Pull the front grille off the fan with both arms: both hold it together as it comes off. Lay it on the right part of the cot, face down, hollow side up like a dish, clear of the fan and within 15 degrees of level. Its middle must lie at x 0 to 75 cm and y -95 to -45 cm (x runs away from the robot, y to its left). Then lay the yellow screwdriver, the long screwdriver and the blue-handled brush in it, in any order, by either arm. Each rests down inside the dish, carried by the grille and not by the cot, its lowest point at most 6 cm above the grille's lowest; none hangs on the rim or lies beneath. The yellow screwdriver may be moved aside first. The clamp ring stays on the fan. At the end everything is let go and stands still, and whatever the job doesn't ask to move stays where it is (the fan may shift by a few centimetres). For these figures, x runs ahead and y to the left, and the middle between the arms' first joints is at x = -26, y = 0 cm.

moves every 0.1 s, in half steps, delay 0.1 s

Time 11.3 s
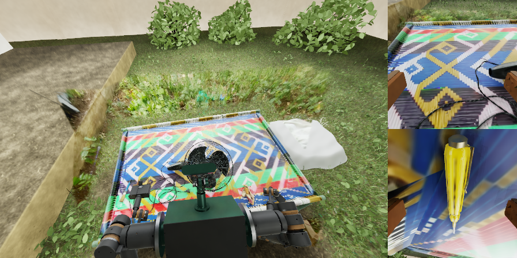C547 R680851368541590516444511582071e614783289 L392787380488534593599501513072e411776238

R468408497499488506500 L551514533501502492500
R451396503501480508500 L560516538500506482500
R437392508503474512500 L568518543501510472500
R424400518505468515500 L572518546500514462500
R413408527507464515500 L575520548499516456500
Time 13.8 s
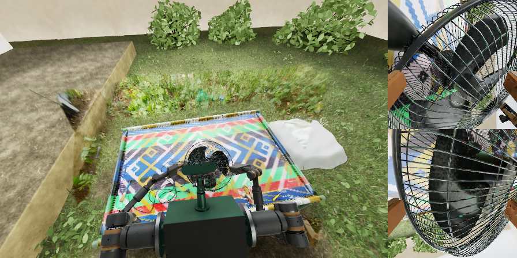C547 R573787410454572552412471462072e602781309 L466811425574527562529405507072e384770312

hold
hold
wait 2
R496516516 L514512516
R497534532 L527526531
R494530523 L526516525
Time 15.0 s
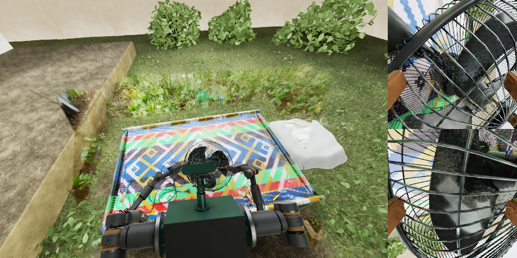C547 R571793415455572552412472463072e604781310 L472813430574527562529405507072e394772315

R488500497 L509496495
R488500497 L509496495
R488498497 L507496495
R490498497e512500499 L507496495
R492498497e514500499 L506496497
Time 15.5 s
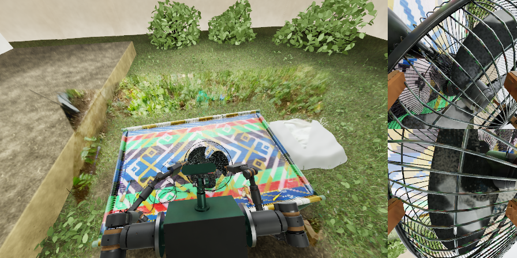C547 R570792414456572553411472464073e603781310 L471813429572528563531405506072e394772314

R494498497 L506498497e510504497
R494498499 L506498497e510504497
R494500499 L506498499
R494500499 L504498498
R494500497 L504498498
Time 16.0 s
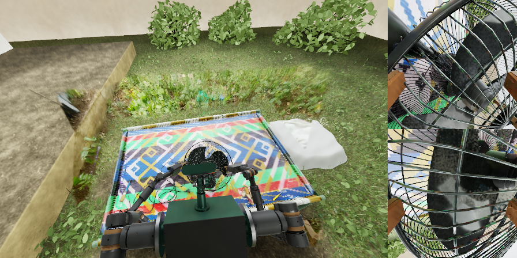C547 R570792414456572553411472464073e605781310 L471813429572528563531405506072e394773313

R494498497 L506500497
R494498499 L506498497
R494498499 L506498499
R492498497 L508496497
R488498497 L511494493
R488498497 L511496493
R490498497 L509496495
R492498497 L509494495
R490496497 L507494495
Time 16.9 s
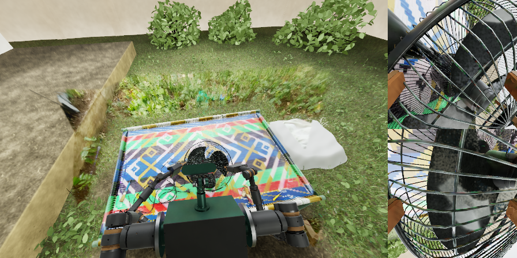C547 R569792414456572553411472465074e605781310 L471813429572528564532405506073e394773312

R490496495e512500499 L507494495e511506493
R492496495e516500500 L507494493e511506491
R492496495 L507492495
R490494495 L507494493496500496500
R492494495 L507492493
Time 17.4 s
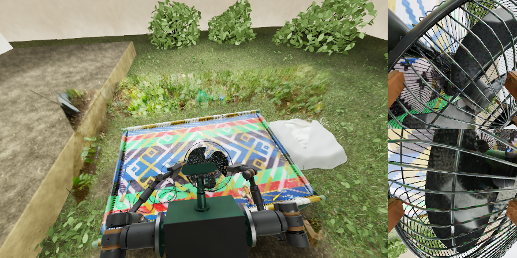C547 R569791413456572553411472465074e606781309 L471813427572528563532405506073e394774311

R492496495 L507492495
R493494493 L505492494
R493494493 L503492494
R493494493 L503492494
R493492493 L503490492
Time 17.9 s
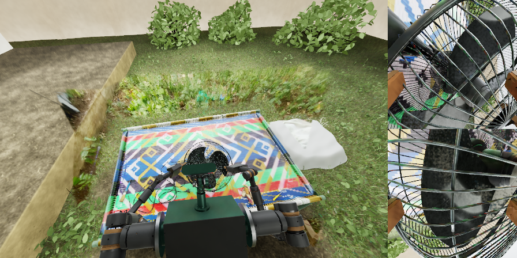C547 R569790412456572553411472464074e606781309 L471811426572528563531405507073e393774310

R492494495e510500499 L505492494e509504493
R494498497e512500499 L506496497e513504495
R496500498 L506496499
R494500499 L506496499
R494500499 L506496499
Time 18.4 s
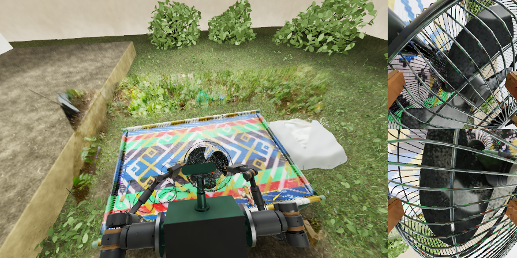C547 R568789411456572553411472464074e607781309 L471811426572528563531405507073e392775308

R494500497 L506496499
R494498497 L506496499
R494498499 L506496499
R494500499 L506496499
R494500497 L506496499
R494500497 L506496499
R494500499 L506494499
R493490491 L503488492496502498500
R490482485 L497480486494502497500
R487474474504498500500 L494470477492502497500
R485468468506496501500 L495462469492502499500
R487474472508494501500 L497468472
R492482481508496503500 L500474478500498500500
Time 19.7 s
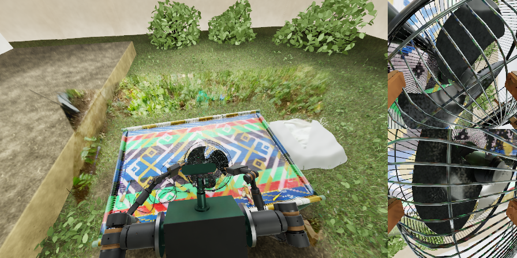C547 R566783406455570555412473462074e607781306 L469804420573531561532406510073e388775304

R494488481508496503500 L502478478e509514471
R492488481508496501500 L502478478
R492486481506494501500 L500478480498498498500
R493490487504494500500 L502482484
R493492487506496501500 L502482482502498498500
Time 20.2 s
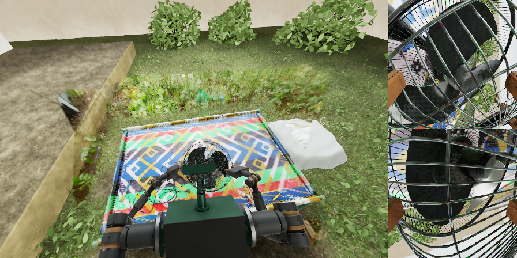C547 R566780402453566558413475458074e607782300 L468799415572531562533406510073e389777297

R492490483508496503500 L502482478504498498500
R494490481506496503500 L502482476504498498500
R494492481506496503500 L500480476504496498500
R494490481508494503500 L500480476504496498500
R494492479506494503500 L502480476502498498500
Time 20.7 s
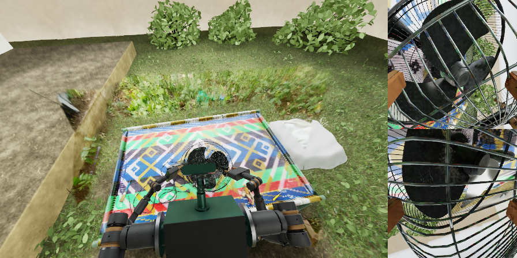C547 R565777398450561561415476454074e608782295 L467794410570529566534406505073e391780290

R493494487 L504488484
R493494487504496500500 L502488484502498498500
R494492483506496503500 L500484480504496498500
R496494481506494503500 L502482476504498498500
R496492481506494503500 L503482474504498498500
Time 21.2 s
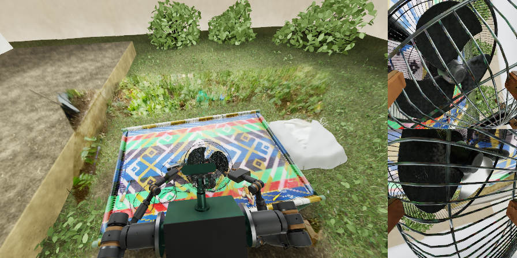C547 R565775395448558562416477451074e609782290 L466791406568527568535406502073e393781284

R496492481506494503500 L500480476504496498500
R494492481506496503500 L503482474504496498500
R495496487 L504488482
R493496485504496502500 L504488484502500498500
R494494481506494503500 L502484478504498500500
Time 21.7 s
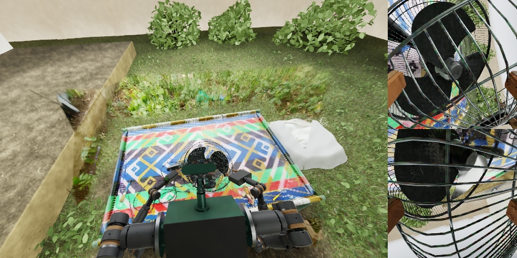C547 R565773391445554564418478447074e611782283 L466787400566524571537407498073e396782275

R496494479506494503500 L501484474504498500500
R496494481508494503500 L503484474504498498500
R496494481508494503500 L503484474504498498500
R496494479506494503500 L503482474504498498500
R493496485 L504490482
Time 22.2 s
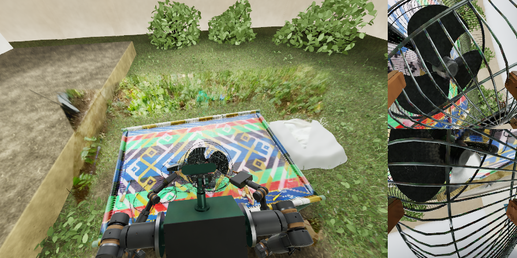C547 R565771386441549564421480442074e614781277 L465782394564521574539408493073e398783268

R495498485504496502500 L504490482502498498500
R496496481504494504500 L502486478506498501500
R496496479504492504500 L503484474506500499500
R496494481506492503500 L503486472504500498500
R496496479506494503500 L501486472504498500500
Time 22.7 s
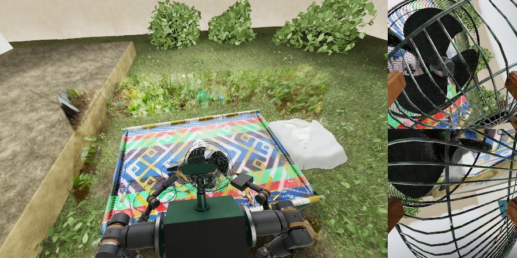C547 R565770383437544564424480438074e617779271 L465779389563518576541409488073e400782261

R498496480504494502500 L503486474504498500500
R497498486502494502500 L504490482
R497498486502492502500 L502490482504500498500
R496496481502490502500 L500488476506498499500
R498498480502490504500e515496490 L503490472504498500500
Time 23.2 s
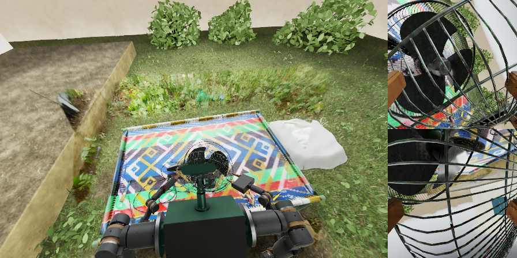C547 R565769378432541561428480434074e621778267 L464775384561515578543411483073e401781254

R498498482502490504500 L503488472506500501500
R498498482502490504500 L503488472506500501500
R498496480502490502500 L503490472504500500500
R499498486502494500500 L504492482
R497500486502492502500 L502496480504500500500
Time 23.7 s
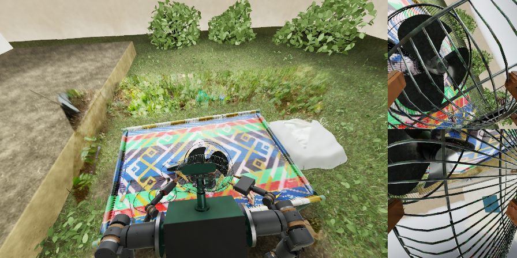C547 R565769374427539556433479429074e626776265 L464773378560512579545414479073e401779246

R498502482500488504500 L501494474508500501500
R500504480500488504500 L503496468506500501500
R500502480500488504500 L503496470506500501500
R500502480500488504500 L503494470508500501500
R500502480500486504500 L503494470508500503500
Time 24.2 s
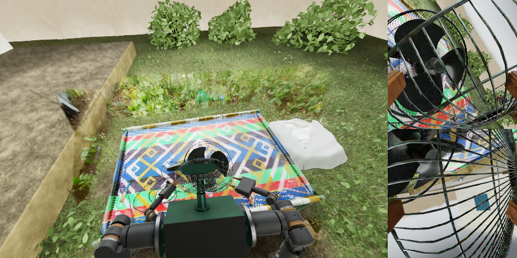C547 R565769370420536548442476422074e632775265 L463770371559506580548418471073e398777240

R497502486500492502500 L502498482
R497504488502494502500 L502500480504500500500
R496502481502490504500 L501498474508500501500
R498506480500488504500 L501500468508500501500
R498506480502488504500 L501500470508500503500
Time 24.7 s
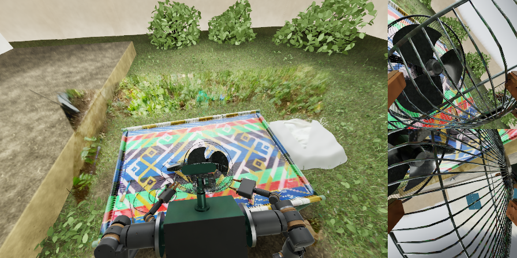C547 R565770366415534542449474418074e637773264 L463768365558501581551422464073e394774234

R498506480502488504500 L503500470508502503500
R500506480502488504500 L501500468510502503500
R499504488500494502500 L502502480
R497504486500494502500 L502504480504502500500
R496504479500490504500 L501500474508502503500
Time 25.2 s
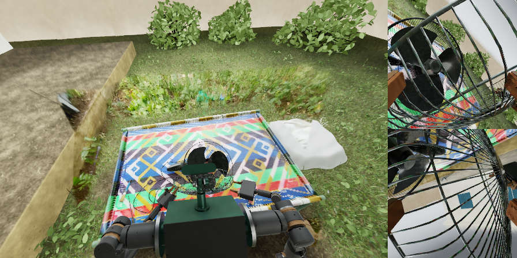C547 R565772362411531535457473414074e640772263 L462768359558496581554427458073e388770229

R498506480499488506500 L501502470510502505500
R498504480499488506500 L501502470510502505500
R498506480500488504500 L501504468510502503500
R498504484500490504500 L503502474508502503500
R498504484500490504500 L503504474508502505500
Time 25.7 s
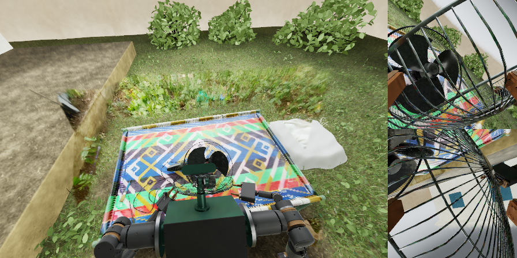C547 R566774357407527526466470411074e642771264 L462768352560491580557435450073e381766227

R498502480498488504500 L499504472510502505500
R498502480497488506500 L499506470512504505500
R498504480497488506500 L499506468514504505500
R498504482498490504500 L501506472510504503500
R498500484494490503500 L501508474512504505500
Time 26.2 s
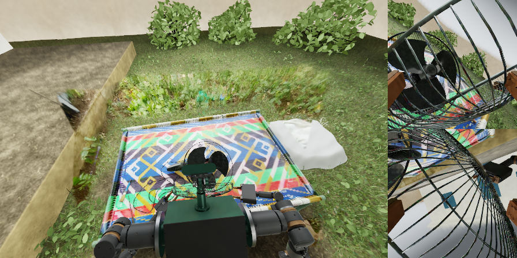C547 R565775352404524516476466409074e645771266 L462768345562485577559444442073e374763227

R498498482487486505500 L499510474517506506500
R498498480487484505500 L499512472519506506500
R497500486494490503500 L500508482512504505500
R501498494483490504500 L501510488514504505500
R502494498471484507500 L499512488521506506500
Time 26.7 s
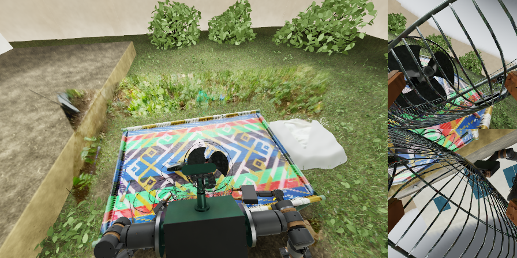C547 R565775348402522503487453413074e648771272 L461770339565477572560458432073e368761231

R504494504469480505500 L501516492525506509500
R503494508472480503500 L500516496527506509500
R503494512472482503500 L502516500527506509500
R503494512470482503500 L502516502527504509500
R503496512469484507500 L502516502527504509500
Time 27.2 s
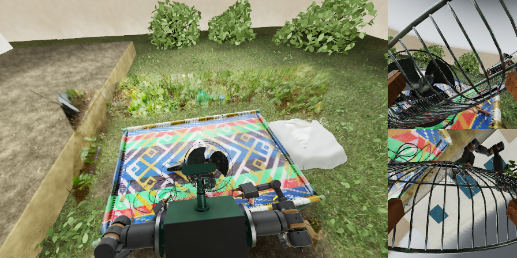C547 R567774350403515480503428430073e650772288 L461775338571465562560483422073e365765240

R503496514469488511500 L502516502529504509500
R503498514467490511500 L500516504531504509500
R501498514469492511500 L501516506531504509500
R499500514475494507500 L501516508533502509500e520522538
R499500512481498504500 L501514508535502510500e522524538
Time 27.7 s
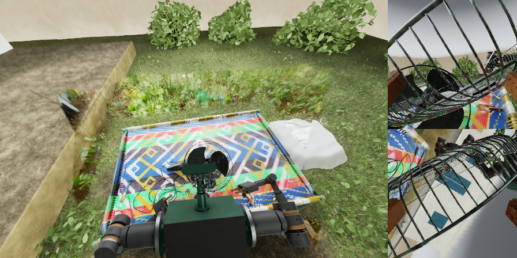C547 R568774353405500470515412454073e649773298 L460779339576456548558512419073e367769251

R497500510486502499500 L501516510535502510500
R495504510488504495500 L501518512535502510500
R493508507493508487500 L501522512533500509500
R491510505494512481500 L501524512531500509500
R494506499497508488500 L503516508519500506500
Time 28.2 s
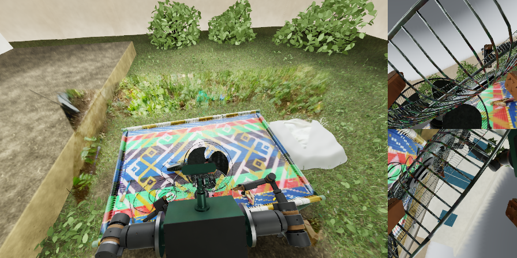C547 R566775356403506476504407462073e650772298 L460785341580450533555542428073e372774262

R490508497504510482500 L503514508516500504500
R486514499507516473500 L503520506517500506500
R486512495505518470500 L503522508516500506500
R484512494503518470500 L503518506512502503500
R484510496501518470500 L504514504506502501500
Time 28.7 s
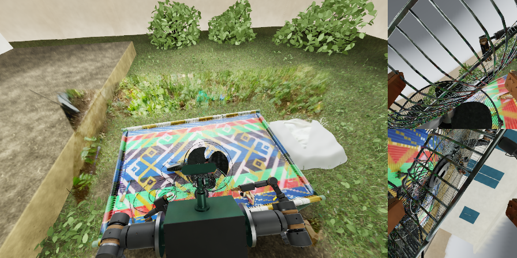C547 R564779357405530492476411461073e655769291 L460790343582450526553554435073e375776269

R482508496497516470500 L504514502
R483508494495514469500 L504512500
R484508496497514470500 L504510500
R488502497500508484500 L504506498
R488500497499506486500 L502504498
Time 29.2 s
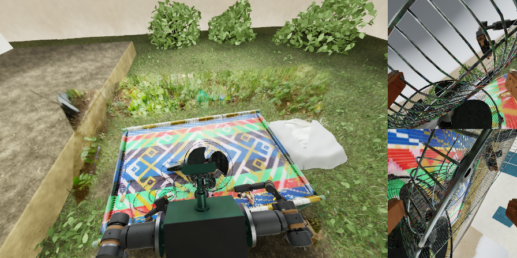C547 R561782356415553503449420470073e659767291 L460792343582449526553554435073e377777272

R488504499498508478500 L502504498
R486500499500506480500 L504502500
R486500499500506482500
R486500499500506480500 L504502498
R486500499500506482500
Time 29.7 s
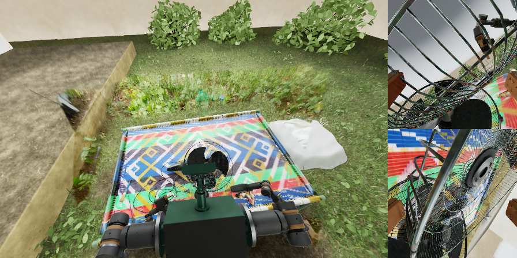C547 R560784357429570509430432477073e656768298 L460793343582449526553554435073e377777272

R490498499499502490500
R490498499499502490500
R472490495499502490500e460516538 L504500498
R478492500501502488500 L502500502
R486498499499504488500 L504500498
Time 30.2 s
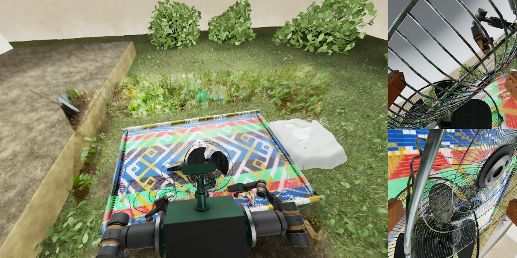C547 R559785357441580511420443482074e649771306 L460793343582449526554554435073e377777272

R490498499501502492500
R492498499501502492500e462514514
R492500499499502490500e452518515 L502500498
R488498499499502490500
R490498499501502488500
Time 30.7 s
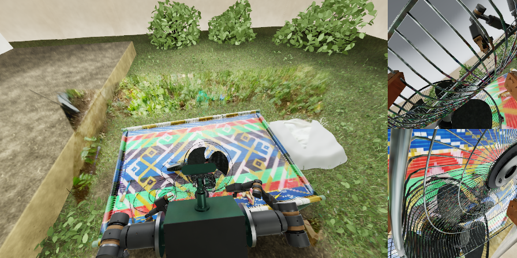C547 R558785358450586513413452485074e640774311 L460793343582449526554554435073e377777272

R490498499501502492500 L502500498
R490500499501502492500e449516505
R492502499501502490500e438518502
R488500499499502490500
R490500499499502492500
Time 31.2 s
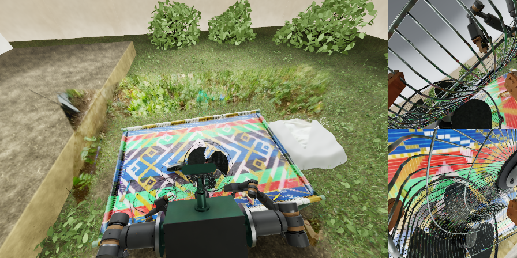C547 R558786358461591514408462488074e631776315 L460793343582449525553554435073e377777272

R492498501e472506499
R494498499e479508492
R492498497
R494498497
R496498498
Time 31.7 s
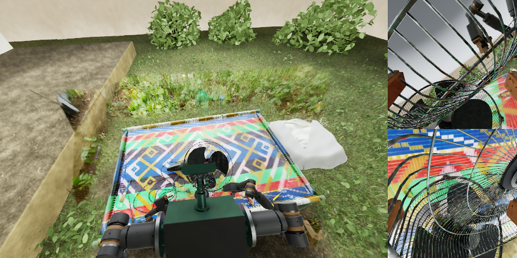C547 R558786358462591515407464489074e626777316 L460793343582449526554554435073e377777272

R496498500
R494498499
R494498497
R494498497
R494498499
R496498500
R496498498
R506506499501500494460
R518512502501502486460
R518512504502502482460e468506501
R514510503502502482460e456508497
R510506499501500492460 L500500500
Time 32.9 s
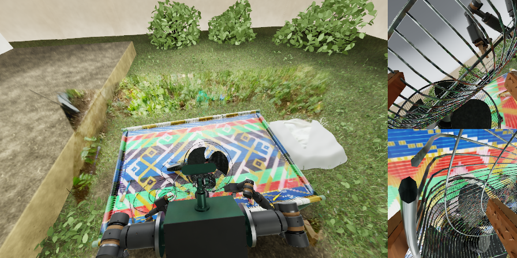C547 R562788359475595517403476491033e624777316 L460793343582449525553554435073e377777272

R512504501500498500467
R514504501500498502478e494508477 L500498498
R512502501500498502488e487510472 L498498498
R502502498500498502492
R498500500502496500492
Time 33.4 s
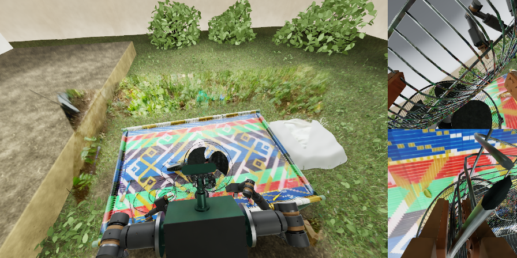C547 R565789359475595516403476491009e622778313 L460792343583449525553554435073e377777272

R498498500502498500492
hold
hold
hold
hold
R524494498 L477502494502500500464
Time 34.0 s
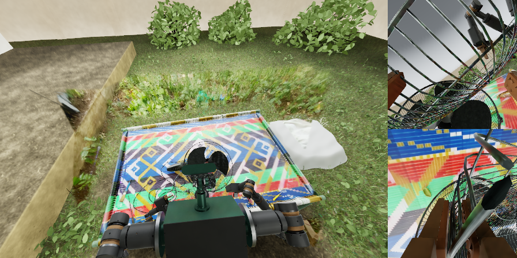C547 R565789359475595517403476491009e623778311 L460793343583449525553554435073e376777272

R549486495502500500492 L453506487502502500464
R575480498508504503492 L436506501498494500473
R593478498514504503500e549502439 L426502516496486498485
R606480483514522505495e550500407 L419500544491476493495
R608482467514526505500 L416498570487466491500
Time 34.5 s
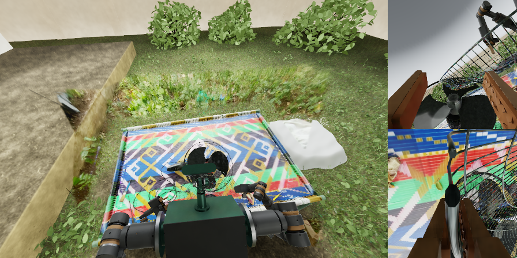C547 R584784357472592526404473491005e633777300 L444793346578447534560550438039e373775269

R613486457508528503496 L412500573485462492500
R611488455502528500496 L410506571483460494500
R613494459500530500496e522478388 L410514571480460496500
R613498459500532500496e504476384 L410520569478462498500
R613502461500532502496 L411528565474462499500
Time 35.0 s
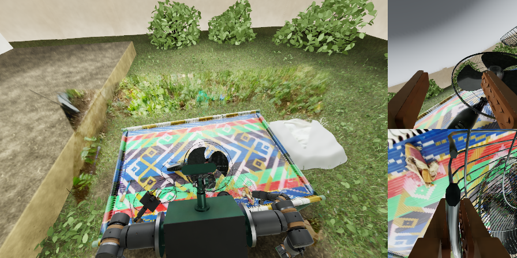C547 R614781347480591536405473514005e643772271 L420796366557454568582538457038e373774262

R616504466498530500496 L411536563470464501500
R620506470498532500496 L418544554466468502500
R617506474500532500496 L423548548463470504500e516498459
R617508476498536502496 L430556535461474504500e518498460
R619510478498536500496 L435558527460476502500
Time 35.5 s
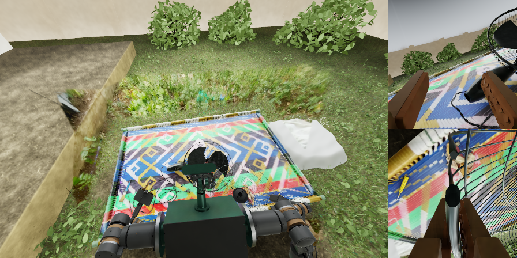C547 R644783339489591540412473539005e643766252 L398809381534483593592528471038e375773253

R618516488500540500496 L442558514456480499500
R615522496500544500496 L447558505456482497500
R604536521500542502496 L453558491454482495500
R594548544500540502496 L455556483454482493500
R566562563500542500496 L457552469455482491500
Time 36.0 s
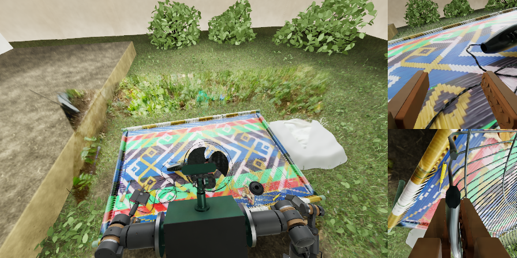C547 R673791342504591541431473567005e641768254 L384826381517524595597514479038e377771244

R543572575500546500496 L458548459453482489500
R510580579502536502496 L461542448455480487500
R490584581502530502496e438546578 L462536440457478488500
R476586578500524502496e430542577 L465530428455476487500
R470586579502524502496 L466524422455474489500
